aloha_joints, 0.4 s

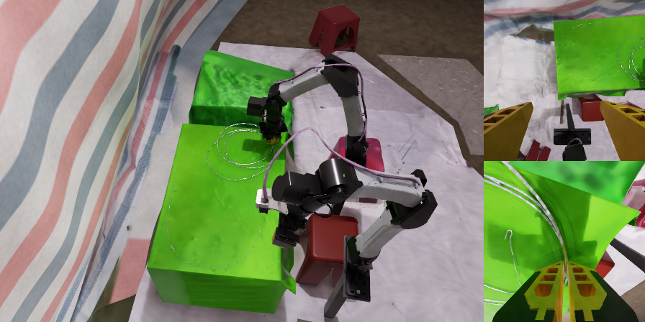R joints -2 110 70 -50 -1 66, 335 -240 11, 0 1 -100, -93 -37 0, 4. L joints 14 77 98 -84 7 10, 272 275 302, 45 -2 -89, 2 -100 3, 94. Camera 283 762 1192, 10 -60 -80, -99 -17 0
[0.241, 1.352, 1.708, -1.473, 0.125, 0.181, 1.00, -0.036, 1.923, 1.216, -0.865, -0.009, 1.153, 0.04]

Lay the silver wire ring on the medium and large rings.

[0.241, 1.352, 1.708, -1.473, 0.125, 0.181, 1.00, -0.022, 1.942, 1.216, -0.855, -0.004, 1.175, 0.00]
